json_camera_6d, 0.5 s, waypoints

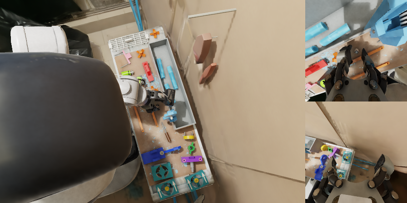R 213 382 787, 72 -31 62, 51 84 -17, 121. L 24 17 1031, 47 22 86, -12 98 -18, 26. Camera 1056, 0 -19 -98
{"right": {"position": [0.213, 0.382, 0.787], "rotation": [0.467, -0.438, -0.769, 0.511, 0.843, -0.170], "gripper": 0.121}, "left": {"position": [0.024, 0.017, 1.031], "rotation": [0.874, 0.018, -0.486, -0.121, 0.976, -0.181], "gripper": 0.026}}

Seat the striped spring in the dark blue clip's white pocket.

{"right": {"position": [0.213, 0.382, 0.787], "rotation": [0.467, -0.438, -0.769, 0.511, 0.843, -0.170], "gripper": 0.121}, "left": {"position": [0.023, 0.019, 1.043], "rotation": [0.874, 0.018, -0.485, -0.121, 0.976, -0.183], "gripper": 0.022}}
